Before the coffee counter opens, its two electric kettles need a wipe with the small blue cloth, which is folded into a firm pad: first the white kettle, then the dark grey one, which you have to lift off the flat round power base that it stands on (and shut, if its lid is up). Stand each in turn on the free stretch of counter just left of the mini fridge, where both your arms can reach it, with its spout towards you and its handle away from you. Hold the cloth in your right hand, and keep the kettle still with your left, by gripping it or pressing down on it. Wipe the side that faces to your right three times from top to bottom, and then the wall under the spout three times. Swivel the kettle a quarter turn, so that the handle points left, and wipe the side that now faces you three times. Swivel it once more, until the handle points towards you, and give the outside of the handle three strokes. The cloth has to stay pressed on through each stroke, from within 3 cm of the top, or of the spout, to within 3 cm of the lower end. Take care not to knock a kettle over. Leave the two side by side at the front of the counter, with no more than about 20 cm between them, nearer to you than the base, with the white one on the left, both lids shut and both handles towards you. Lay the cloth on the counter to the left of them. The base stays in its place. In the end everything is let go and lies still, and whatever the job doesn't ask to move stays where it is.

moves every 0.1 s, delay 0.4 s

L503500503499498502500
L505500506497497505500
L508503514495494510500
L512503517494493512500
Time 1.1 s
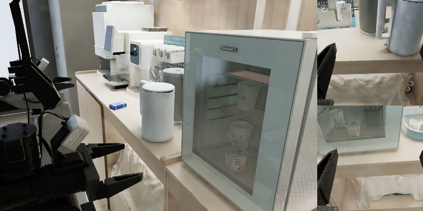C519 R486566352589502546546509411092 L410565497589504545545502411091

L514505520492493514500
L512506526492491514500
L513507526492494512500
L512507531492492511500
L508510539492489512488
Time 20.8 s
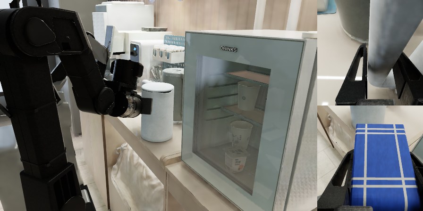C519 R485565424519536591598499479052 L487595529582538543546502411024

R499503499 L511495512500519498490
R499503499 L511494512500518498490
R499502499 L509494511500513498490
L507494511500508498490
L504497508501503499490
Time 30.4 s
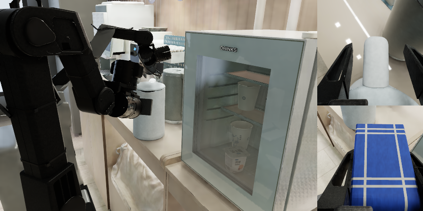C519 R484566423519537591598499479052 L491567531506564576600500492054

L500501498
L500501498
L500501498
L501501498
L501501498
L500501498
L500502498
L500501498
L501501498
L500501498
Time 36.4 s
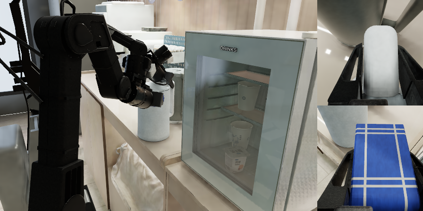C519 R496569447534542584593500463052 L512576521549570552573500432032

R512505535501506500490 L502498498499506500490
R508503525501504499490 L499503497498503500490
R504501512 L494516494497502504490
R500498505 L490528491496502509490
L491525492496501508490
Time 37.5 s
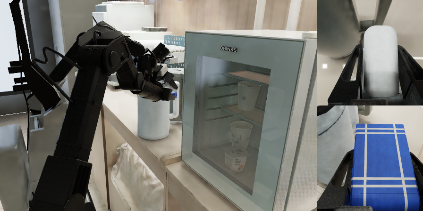C519 R507574475549542576584499446052 L516576518562570535550500413032

L491524494496501508490
R485500517501503500490 L491524494496501508490
R471500533502506499490 L491524494497501508490
R472507529 L491524494497501507490
R486516512 L491524494496501507490
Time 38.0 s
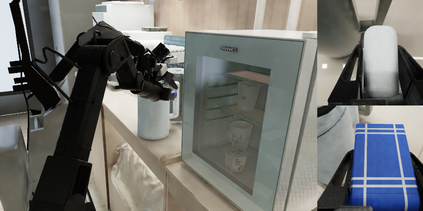C519 R507574475549542576584499446052 L516576518562570535550500413032

R490527507499495501490 L492524492497501508490
R489538506499495501490 L492523492497501508490
R488548505497495502490 L492523491497502508490
R487550504497495502490 L492524491497502507490
R488542505499496501490 L492524492497502507490
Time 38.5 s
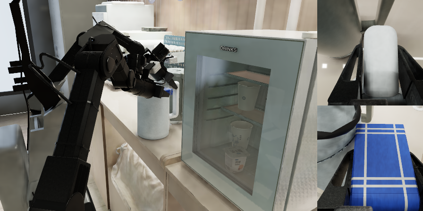C519 R503573481558538572578500437052 L516576519562570536550500413032

R489538505500496500490 L493524492497501507490
R489539505500496501490 L493523492497501508490
R488540504500496501490 L493523492496501508490
R488540504500496500490 L493524492497502507490
R488540504501496500490 L493523492497502507490
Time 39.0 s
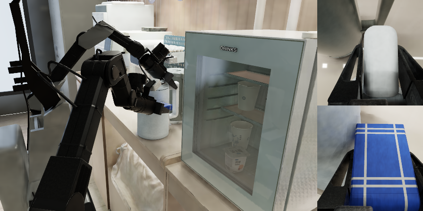C519 R503590481557540572578499438052 L516576519561570536550500413032

R488540504502496499490 L493523492497502507490
R488541503502496498490 L493524492497502507490
R488541503502495498490 L493524492497502507490
R488541503503495498490 L493523492497501507490
R489530503502496498490 L493523492497501507490
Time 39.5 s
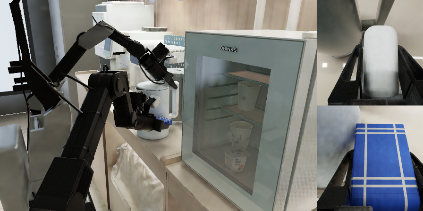C519 R503607482558538572578500437052 L516576519561571536550500413032

R489521503501496499490 L493524492497502507490
R501503497501496500490 L493523492497502507490
R514490490502497500490 L493523491497502507490
R514465490499498502490 L493524491497502507490
R510443492496500503490 L493523492497501507490
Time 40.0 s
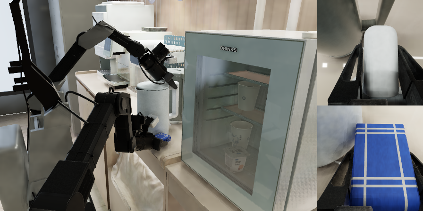C519 R502624481558534574579499438052 L516576519561571536550500413032

R506421498497500503490 L493523491497502507490
R503413500499500502490 L493524491497502507490
R501419501 L493523491497501507490
R501424501 L493523492497501507490
R500444503 L493524492497502507490
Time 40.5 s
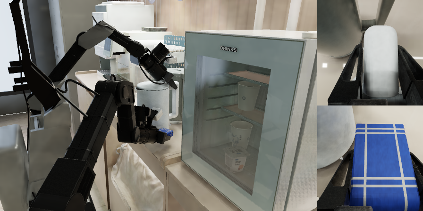C519 R505611478554540574581499442052 L516576519561571536550500413032

R499462505 L493523491497502507490
R489484512 L493523491497501507490
R479498519 L493523492497501507490
R481509515 L493524491497502508490
R489515508 L493524491497502508490
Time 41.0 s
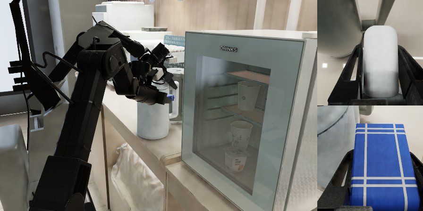C519 R504576479554540574581499442052 L516576519561571536550500413032

R489527507499496501490 L493523491497502507490
R489537506499496501490 L493523491497502507490
R488544505499495501490 L493523491497502507490
R488544505499495501490 L493524491497502507490
R488541505499496501490 L493523491497501507490
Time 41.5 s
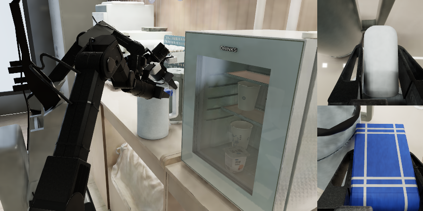C519 R503574482558539572578500437052 L516576519561571536550500413032

R488539504499496501490 L493523491497501507490
R488538504500496501490 L493523491497502507490
R489538504500496501490 L493523491497502507490
R489539504500496500490 L493523491497501507490
R489539504501496499490 L493523491497501507490
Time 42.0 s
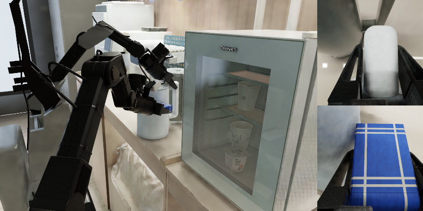C519 R503591482557540571578499438052 L516576519561571536550500413032

R489539504502496498490 L493524491497502507490
R488540503503496498490 L493524491497502507490
R488540503503496498490 L494523491497501507490
R488540503502495498490 L494523491496501507490
R489530503501495499490 L493523491496502507490
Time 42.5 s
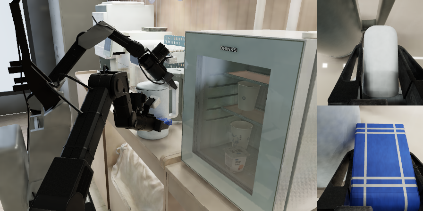C519 R503607482558538572578500437052 L516576519561571536550500413032

R489521503501496499490 L494523491497502507490
R502503496502497499490 L494524491497502507490
R514490489502497500490 L494524491497502507490
R514464489498498502490 L494523491497502507490
R512442492496501503490 L494523491497502507490
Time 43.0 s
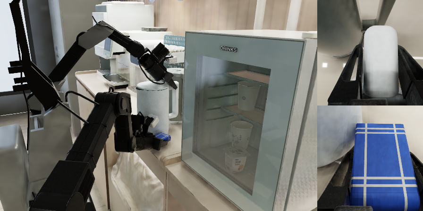C519 R502624481558535574579499438052 L516576519561571536550500414032

R506420498498500503490 L494523491497502507490
R503414500499500502490 L494523491497502507490
R501419501 L494524491497502507490
R500423502 L494523491497502507490
R499444504 L494523491497502507490
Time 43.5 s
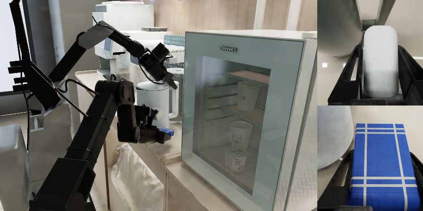C519 R505611478555539574581498441052 L516576519561571536550500414032

R498462505 L494523491497502507490
R499485503 L494523491497502507490
L494523491497502507490
R500503500 L494523491497502507490
R500502500 L494524491497502507490
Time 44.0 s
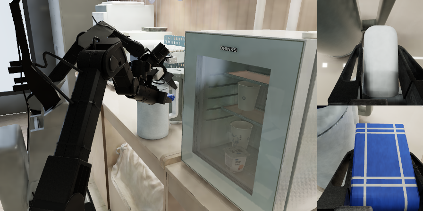C519 R505576479554540574581499441052 L516576519561571536550500414032

R501502500 L494523491497502507490
L494523491497502507490
L494523491497502507490
L494523491497502507490
L494523491497502507490
L494524491497502507490
L494523491497502507490
L494523491497502507490
L494524491497502507490
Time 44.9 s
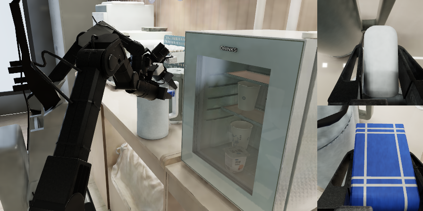C519 R505574479554540574581499441052 L516576519561571536550500414032

R487498510 L494523491497502507490
R475496519 L494523491497502507490
R477501517 L494523491497502507490
R487508509 L494523491497502507490
R487521508501495501490 L494523491497502507490
R487532507501495501490 L494523490497502507490
R486540506499495501490 L494524491497502507490
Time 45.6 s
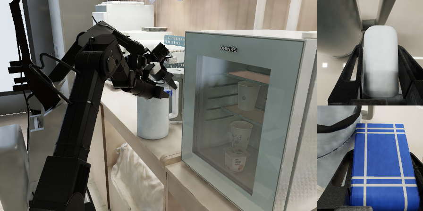C519 R502574481557541571578498438052 L516576519561571536550500414032

R485544505498495501490 L494523491497502507490
R485541505499495501490 L494523491497502507490
R486538505500495501490 L494523491497502507490
R487537505500496501490 L494524491497502507490
R487537505500496501490 L494523491497502507490
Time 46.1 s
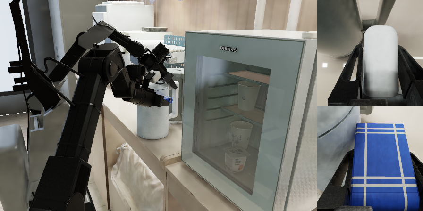C519 R503583482558540571578499437052 L516576519561571536550500414032

R487538505501496500490 L494523491497501507490
R487537505502496500490 L494523490497501507490
R486539504502495499490 L494523490497502507490
R486538504503495498490 L494523490497502507490
R486539504503496498490 L494523491497502507490
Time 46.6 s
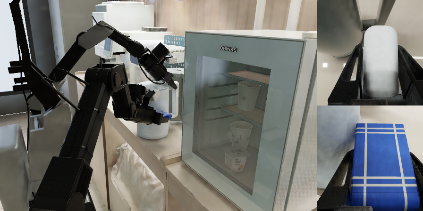C519 R503600482558540571578499437052 L516576519561571536550500413032

R486539504503496498490 L494523490497502507490
R487529504502495498490 L494523490497502507490
R487518504501496499490 L494523490497502507490
R500500498501496500490 L494523490497502507490
R512488491502496500490 L494523490497502507490
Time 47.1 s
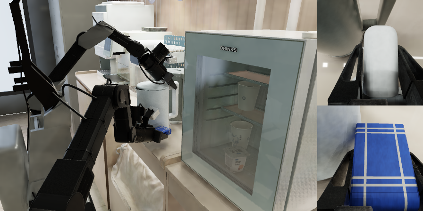C519 R503617482559535573578500437052 L516576519561571536550500414032

R499476483497499502490 L494524490497502507490
R482466478491502503490 L494523490496502507490
R466457484490498503490 L494523490497502507490
R456456490492494503490 L494523490497502507490
R454457500495490503490 L494523490497502507490
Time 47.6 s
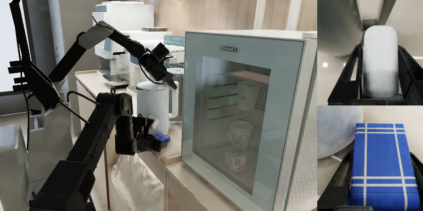C519 R502623479555536576581499442052 L516576519561571536550501414032

R454457508497486503490 L494523490497502507490
R456454520500482502490 L494524490497502507490
R460451527503480501490 L494523490497502507490
R470451532506479500490 L494523490497502507490
R477453533508478500490 L494523490497502507490
